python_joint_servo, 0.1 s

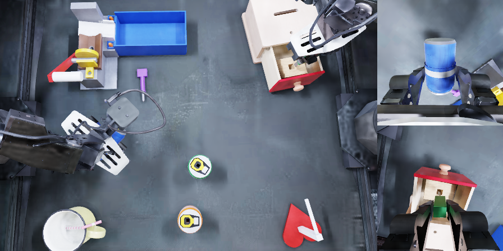R joints -39 -18 40 2 62 29, 153 -263 127, 3 5 -100, -37 93 4, 18. L joints -13 -2 41 21 54 -72, -8 189 64, 30 -5 -95, 69 71 18, 51. Camera -108 3 744, 18 0 -98, -2 -100 0
right.servo_j([-0.687, -0.311, 0.707, 0.027, 1.090, 0.500])
right.gripper.move(0.018)
left.servo_j([-0.235, -0.028, 0.712, 0.374, 0.942, -1.255])
left.gripper.move(0.051)

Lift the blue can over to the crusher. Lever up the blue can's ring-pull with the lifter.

right.servo_j([-0.700, -0.322, 0.573, 0.088, 1.251, 0.544])
right.gripper.move(0.000)
left.servo_j([-0.341, -0.013, 0.682, 0.542, 0.994, -1.472])
left.gripper.move(0.010)
